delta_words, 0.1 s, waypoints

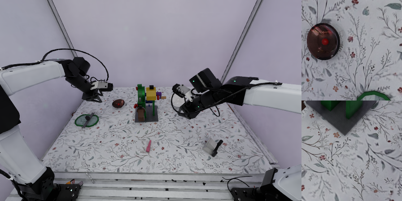R 145 401 369, -38 83 42, 71 -2 70, 48. L -296 414 489, 29 92 28, 11 26 -96, 44. Camera 598, -1 67 74, 100 2 0

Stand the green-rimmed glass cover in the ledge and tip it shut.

R right 0 tipaway 0 open 1 L left 51 down 32 near 10 tipnear 5 tipleft 13 open 1
